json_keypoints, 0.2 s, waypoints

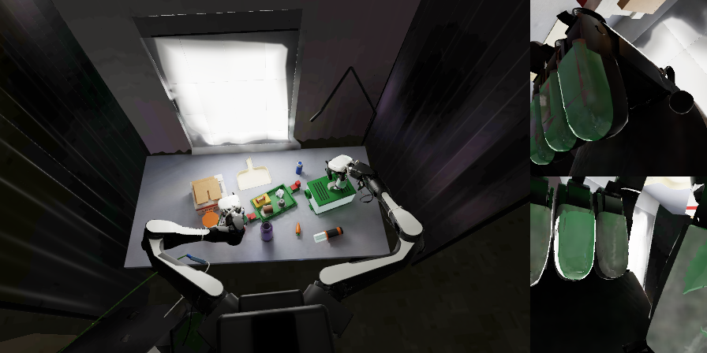R 472 -328 158, -24 66 -72, -96 -26 9, 34, tips 47 101 70, 48 42 73, 23 73 8, 36 71 -7, 49 71 -22. L 389 104 88, 23 -53 -82, 93 37 2, 60, tips 25 -115 78, 26 -29 82, 18 -73 13, 35 -70 1, 50 -70 -13. Camera -133 8 1280, 51 -2 -86, -9 -100 -2
{"right": {"points": [500.5, -407.1, 243.6, 497.5, -321.5, 155.4, 445.8, -335.3, 160.1], "thumb": [47.4, 101.1, 70.0], "index": [48.0, 42.4, 73.2], "middle": [23.2, 72.7, 8.4], "ring": [36.4, 71.4, -7.2], "little": [49.0, 71.2, -21.6]}, "left": {"points": [362.1, 167.2, 185.9, 426.2, 118.6, 88.4, 352.2, 88.9, 87.1], "thumb": [24.9, -115.4, 77.8], "index": [26.0, -29.1, 82.1], "middle": [17.7, -73.1, 12.5], "ring": [34.7, -70.1, 1.3], "little": [50.5, -70.4, -13.2]}}

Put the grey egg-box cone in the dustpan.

{"right": {"points": [503.3, -409.1, 253.3, 503.6, -322.6, 164.8, 445.7, -338.7, 169.3], "thumb": [47.4, 100.5, 69.8], "index": [48.0, 43.0, 73.0]}, "left": {"points": [361.5, 166.8, 186.4, 428.5, 119.9, 88.8, 349.7, 88.0, 87.2], "thumb": [25.1, -114.5, 77.7], "index": [26.1, -30.1, 81.9]}}
